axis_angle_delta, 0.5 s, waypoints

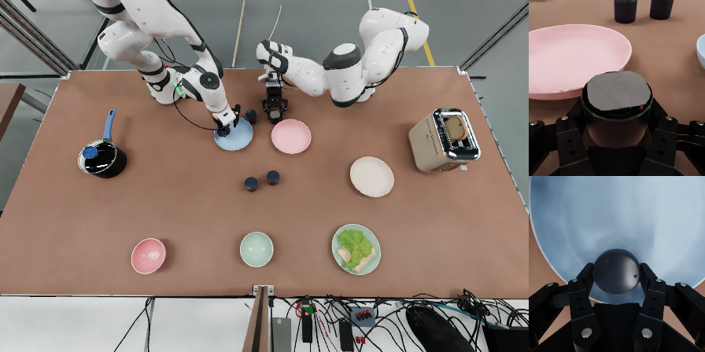R 245 -194 26, -5 -5 -100, 100 -8 -4, 60. L 173 68 22, 93 2 -38, 2 -100 0, 60. Camera 822 24 940, -33 -1 -94, 0 100 -1

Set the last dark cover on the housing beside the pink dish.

right position: 1.0 -0.2 6.1; rotation: 0.71 -0.69 -0.14 2.0; gripper: 4.5
left position: -0.1 -0.8 0.3; rotation: 0.02 -0.03 -1.00 8.3; gripper: 4.5
